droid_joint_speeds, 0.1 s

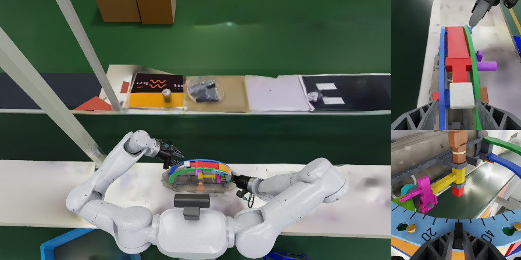R joints 52 -45 -111 -132 -29 15 -37, 304 -153 192, 47 70 -53, -3 62 79, 7. L joints 45 -29 -47 -113 -34 37 -68, 345 75 280, -1 -73 -68, -100 0 2, 35. Camera -124 -32 1317, 53 4 -85, 3 -100 -2

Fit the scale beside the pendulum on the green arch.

[0.00, -0.01, 0.01, 0.04, 0.03, -0.11, 0.00, 0.77, 0.00, 0.00, 0.00, 0.00, 0.00, 0.00, 0.00, 0.58]
